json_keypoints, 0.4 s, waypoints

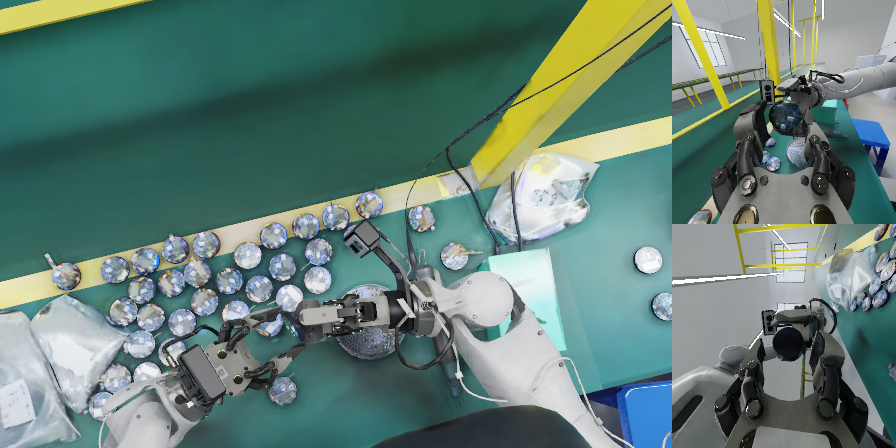R 298 66 223, 14 97 19, 2 19 -98, 65. L 288 86 225, 30 -92 24, -94 -32 -9, 45. Camera 235 35 1176, 18 -5 -98, -24 -97 0
{"right": {"points": [280.5, -50.5, 199.9, 296.7, 58.1, 264.4, 298.7, 74.1, 180.7]}, "left": {"points": [252.6, 196.5, 196.0, 257.6, 75.1, 222.5, 318.6, 96.2, 228.1]}}

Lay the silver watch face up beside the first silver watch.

{"right": {"points": [276.5, -41.7, 202.1, 293.1, 67.7, 264.3, 295.2, 82.3, 182.8]}, "left": {"points": [252.3, 196.4, 196.3, 264.5, 77.5, 223.4, 311.1, 93.5, 227.7]}}
